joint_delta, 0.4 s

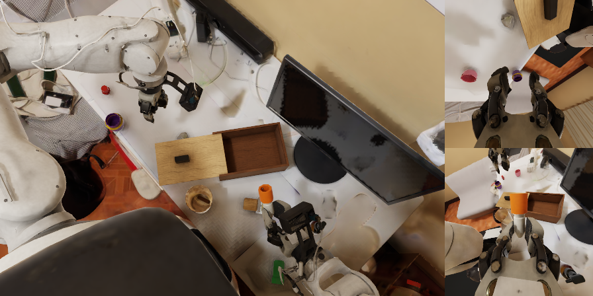R joints -47 -38 34 -111 -18 -31 33, 337 -2 228, 3 92 -38, 96 -13 -24, 23. L joints 31 -7 -22 -109 2 -29 -82, 265 389 165, -22 -10 -97, -76 -61 24, 40. Camera 200 -2 1041, 17 22 -96, 79 -61 0

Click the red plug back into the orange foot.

R500500500500500500500477 L511509510507538486502501
